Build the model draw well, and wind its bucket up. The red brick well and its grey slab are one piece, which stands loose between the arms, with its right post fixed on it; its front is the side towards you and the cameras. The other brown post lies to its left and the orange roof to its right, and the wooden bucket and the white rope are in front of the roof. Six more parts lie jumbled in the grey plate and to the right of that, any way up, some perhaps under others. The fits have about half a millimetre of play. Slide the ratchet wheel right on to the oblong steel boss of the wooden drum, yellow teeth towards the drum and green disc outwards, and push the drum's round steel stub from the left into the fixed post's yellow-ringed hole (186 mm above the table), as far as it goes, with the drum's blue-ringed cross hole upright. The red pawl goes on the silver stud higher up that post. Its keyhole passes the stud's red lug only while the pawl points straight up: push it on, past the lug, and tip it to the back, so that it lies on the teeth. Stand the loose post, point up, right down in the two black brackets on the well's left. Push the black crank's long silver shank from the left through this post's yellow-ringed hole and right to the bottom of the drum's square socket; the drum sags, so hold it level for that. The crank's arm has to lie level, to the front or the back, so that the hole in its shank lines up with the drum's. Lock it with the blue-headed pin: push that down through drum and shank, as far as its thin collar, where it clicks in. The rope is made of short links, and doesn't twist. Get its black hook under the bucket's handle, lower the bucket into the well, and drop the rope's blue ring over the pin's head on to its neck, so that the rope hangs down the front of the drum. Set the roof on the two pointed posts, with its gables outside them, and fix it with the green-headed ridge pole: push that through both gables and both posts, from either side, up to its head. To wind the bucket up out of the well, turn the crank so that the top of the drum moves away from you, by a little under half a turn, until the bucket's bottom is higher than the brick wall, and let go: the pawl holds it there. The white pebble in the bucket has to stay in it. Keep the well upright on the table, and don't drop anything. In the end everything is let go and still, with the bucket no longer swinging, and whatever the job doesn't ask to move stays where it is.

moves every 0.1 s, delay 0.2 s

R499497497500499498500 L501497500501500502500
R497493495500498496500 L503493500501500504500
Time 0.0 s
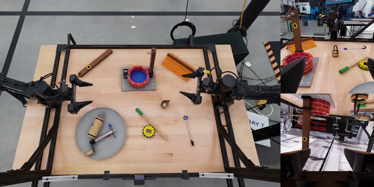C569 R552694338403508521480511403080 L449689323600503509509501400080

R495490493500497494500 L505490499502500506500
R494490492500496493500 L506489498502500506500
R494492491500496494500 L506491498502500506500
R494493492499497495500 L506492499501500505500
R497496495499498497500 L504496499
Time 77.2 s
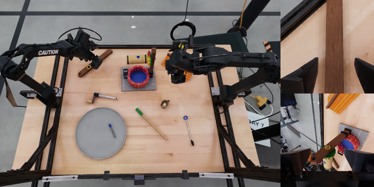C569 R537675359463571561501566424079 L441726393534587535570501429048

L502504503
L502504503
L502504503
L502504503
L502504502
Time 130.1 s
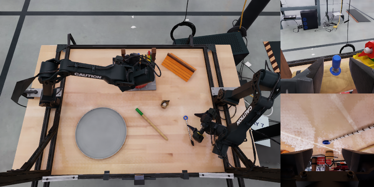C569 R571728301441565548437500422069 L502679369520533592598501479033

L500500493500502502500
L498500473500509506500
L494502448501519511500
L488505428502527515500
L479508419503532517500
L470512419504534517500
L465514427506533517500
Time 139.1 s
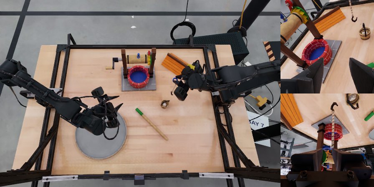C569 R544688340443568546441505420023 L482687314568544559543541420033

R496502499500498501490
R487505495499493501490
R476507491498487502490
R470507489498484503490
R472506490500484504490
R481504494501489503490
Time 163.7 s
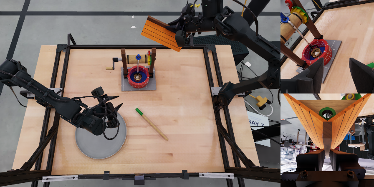C569 R528649383418547532465502406009 L482687314568544559543541420033

R457505482497485492492
R459508480497485492492
R463510479498486492492
R468510480499488493492
R476510483499491495492
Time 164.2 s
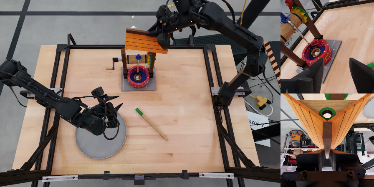C569 R508652374420559509490501401009 L482687314568544559543541420033

R486506490499494497492
R494502496
hold
hold
hold
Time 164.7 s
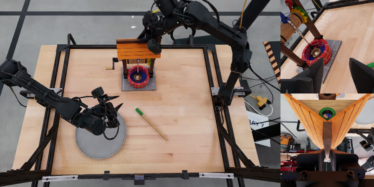C569 R499655369424565499502500400009 L482687314568544559543541420033

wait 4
R500501500
R500502500
R500505501
R500506500
R500508500
R500510499
R499511500
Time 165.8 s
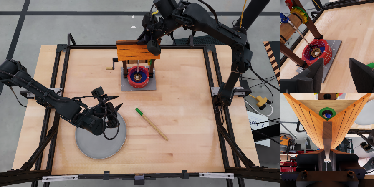C569 R499658369424565499502500400009 L482687314568544559543541420033

R499512499
R500512500
R500511500
R500506500
R500505500
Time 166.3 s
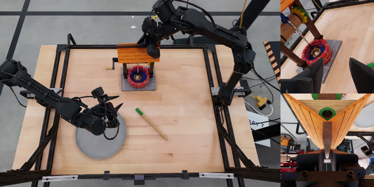C569 R499664369424565499502500400009 L482687314568544559543541420033

R500505499
R500505499
R500505500
R500504500
R500503500
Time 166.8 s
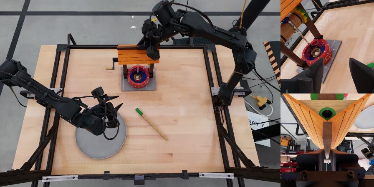C569 R499666369424565499502500400009 L482687314568544559543541420033

R500503499
R500502499
R500502499
hold
hold
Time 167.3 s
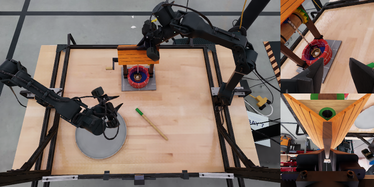C569 R499667369423564499502500400009 L482687314568544559543541420033

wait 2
R500500500500500500524
R500500500499500500524
R500499500499501500519
R500498500
R499497500
hold
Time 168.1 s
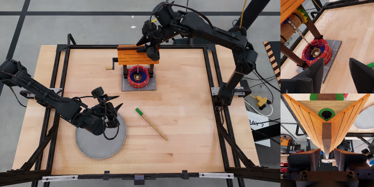C569 R499667369424564499501500400031 L482687314568544559543541420033

hold
hold
hold
R516490501
R545474501498502500500
R554471499497503500500
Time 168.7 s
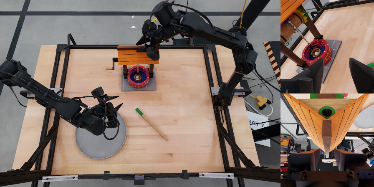C569 R500666369424564499501500400031 L482687314568544559543541420033

R530485498498502500500
R507498498
R499502499
hold
hold
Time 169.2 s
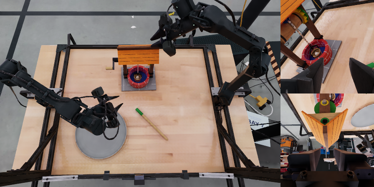C569 R514658369423564499498497400031 L482687314568544559543541420033

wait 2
R518500502501499500500
R551503502502498500500
R558504501503497500500
R532502498
R508500498
hold
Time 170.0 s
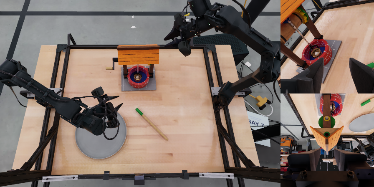C569 R531659369424564499502500400031 L482687314568544559543541420033

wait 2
L501502500500501501500
L503505501500502503500
L506511500499504507500
L509517501499506510500
L511521500498509513500
L512525500498511515500
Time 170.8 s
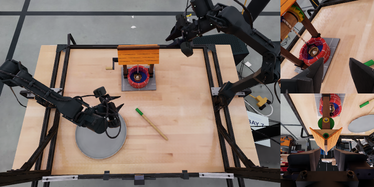C569 R531659369424564499502500400031 L484690314567549556538542418033

L513529500497513517500
L513532500496514517500
L514532500495516517500
L513532499494519516500
L512531499492520515500
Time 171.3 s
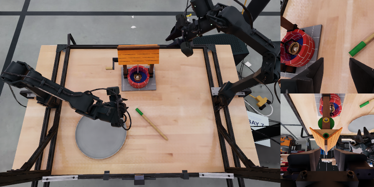C569 R531659369424564499502500400031 L489704314560569539508543410033

L511529499491521514500
L511526499490521511500
L510523499489521509500
L509520500489521506500
L508516500488520503500
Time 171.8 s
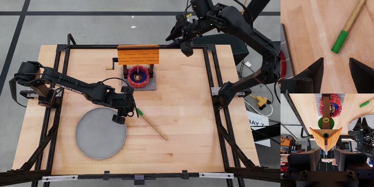C569 R531659369424564499502500400031 L495720314549587504465524409033

L506513500488519501500
L505510502488518500500
L505506502489516498500
L505504503490513496500
L504503503491511496500
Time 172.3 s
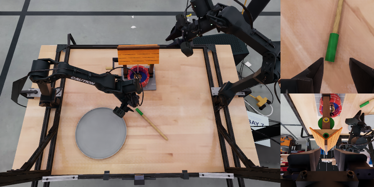C569 R531659369424564499502500400031 L497726314543586473440506421033

L503501503493509496500
L502500502495507497500
L501500501497504498500
hold
hold
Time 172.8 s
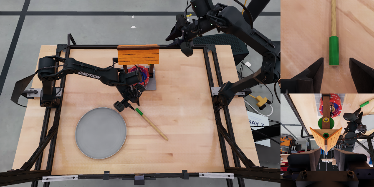C569 R531659369424564499502500400031 L499726316543579456428500431033

hold
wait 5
L501501499
L501503497
L503505496
L504505496
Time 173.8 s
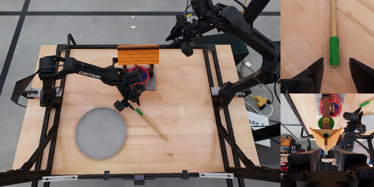C569 R531659369423564499502500400031 L499727315543578455427500431033

L504506496
L503504498
L503503498
L503504497
L503504498
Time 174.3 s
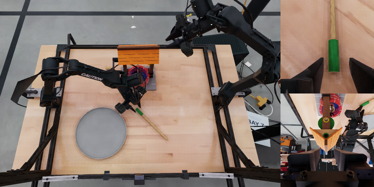C569 R531659369423564499502500400032 L500729314542578455427500431033

L503504498
L503503498
L502502498
L501502499
L501503498
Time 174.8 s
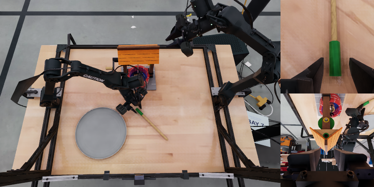C569 R531659369423564499502500400032 L501731313542578455427500431033

L502504498
L503504498
L503503498
L502503498
L502502499
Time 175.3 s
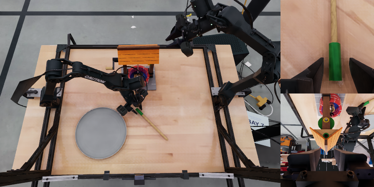C569 R531659369423564499502500400032 L502733312542578455427500431033

L503503498
L502503499
L501501499500500500467
L500500499500500500467
L500500500500500500479
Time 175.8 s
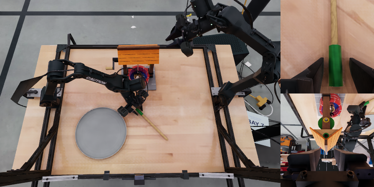C569 R531659369423564499502500400032 L503734311542578455427500431021

L500500500500500500485
L500500500500500500485
L500500500500500500485
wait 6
L499493502
L496476505501501498490
L489455509503501497490
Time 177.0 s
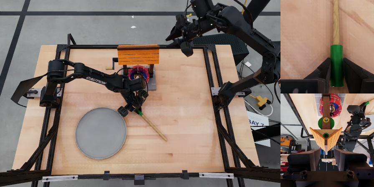C569 R531659369423564499502500400032 L503734311542579455427500431016

L480437513505501496490
L471428514506502495490
L462427513506502495490
L456432511506502495490
L456443509505501496490
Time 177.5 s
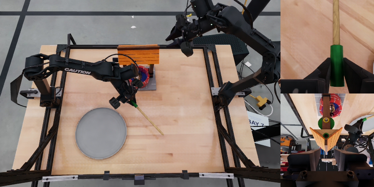C569 R531659369423564499502500400032 L494707316546579459426508433016

L462457505504501497490
L475474502503501498490
L489490501
L498498500
hold
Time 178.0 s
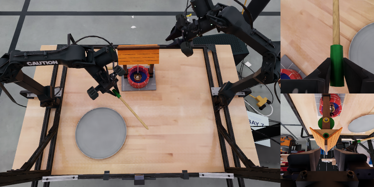C569 R531659369423564499502500400032 L477685319550579463426517435016

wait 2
L498498504500499500490
L493494516500496499490
L485488531502491498490
L476484544503487498490
L466481550504484497490
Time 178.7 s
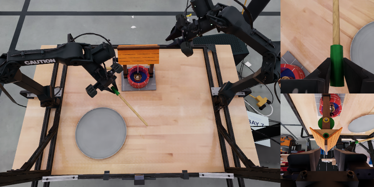C569 R531659369423564499502500400032 L475683324552578466429518432016

L456480553504482497490
L448480551505479497490
L442481545505478498490
L439484535506478499490
L438488526506477499490
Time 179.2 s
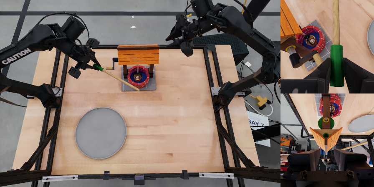C569 R531659369423564499502500400032 L455674348563577490454527415016

L442491515506479499490
L448493507505480500490
L457495500505482501490
L466498497504485501490
L476500497503489501490
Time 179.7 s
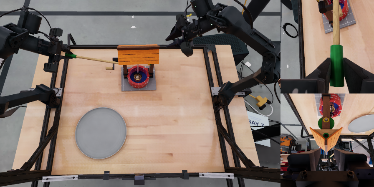C569 R531659369423564499502500400032 L425667358561576524490537408016

L486500498501494500490
L495500498
hold
hold
hold
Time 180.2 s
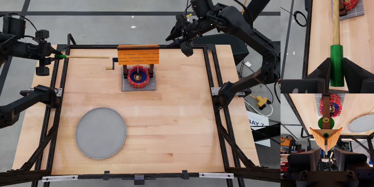C569 R531659369423564499502500400032 L418667357558575532500539408016

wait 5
L507504509498499498490
L521515524492499495490
L525519527491500493490
L515512515494500496490
L504504504
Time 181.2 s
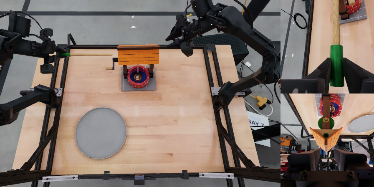C569 R531659369423564499502500400032 L424672364562574526503531405016

hold
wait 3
L501500500
L502500500
L504500501
L506501502500499501490
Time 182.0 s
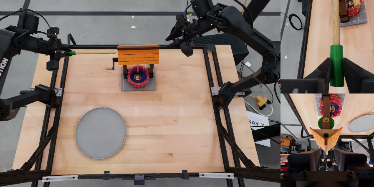C569 R531659369423564499502500400032 L426673364563574525502530405016

L507501502
L507500501
L507500501
L504500501
L504500500
